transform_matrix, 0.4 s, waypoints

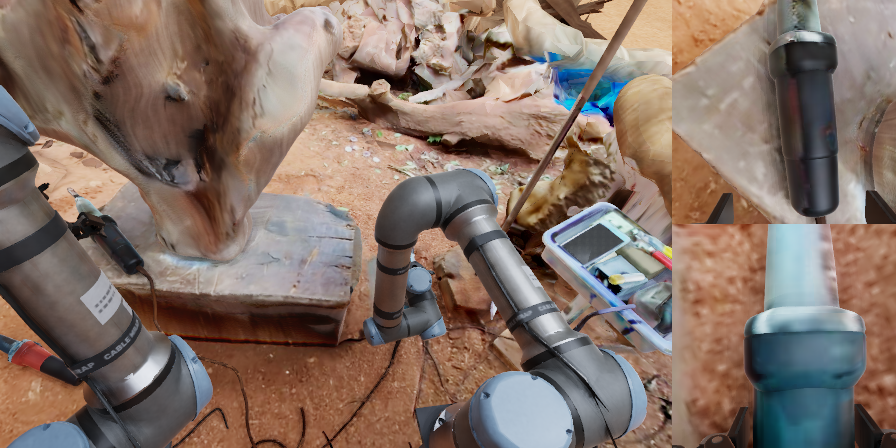R 536 -394 -276, 32 -13 -94, -37 -93 0, 71. L 533 480 126, 41 -13 -90, 52 -78 35, 88. Camera -113 1 886, 66 -13 -74, -13 -99 6
right matrix: 0.872 -0.372 0.318 0.536 -0.348 -0.928 -0.130 -0.394 0.343 0.002 -0.939 -0.276; gripper: 0.071
left matrix: 0.749 0.521 0.409 0.533 0.613 -0.779 -0.130 0.480 0.251 0.348 -0.903 0.126; gripper: 0.088

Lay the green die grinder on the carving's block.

right matrix: 0.872 -0.373 0.317 0.536 -0.349 -0.928 -0.133 -0.395 0.343 0.006 -0.939 -0.276; gripper: 0.028
left matrix: 0.770 0.486 0.413 0.468 0.549 -0.835 -0.039 0.479 0.326 0.257 -0.910 0.162
